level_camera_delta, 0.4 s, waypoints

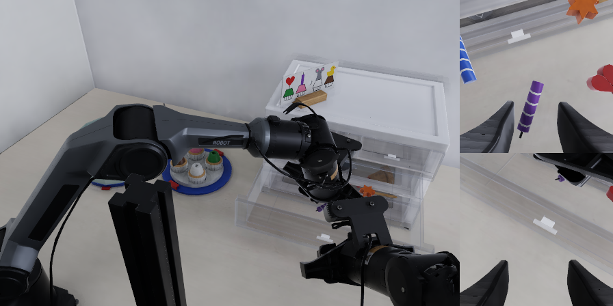R 172 509 381, -13 71 69, 98 1 18, 46. L 190 543 531, 30 90 33, 76 -2 -65, 32. Camera 657, 0 62 78, 100 0 0

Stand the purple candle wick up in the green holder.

R500500500500500500501 L497515504501499501502
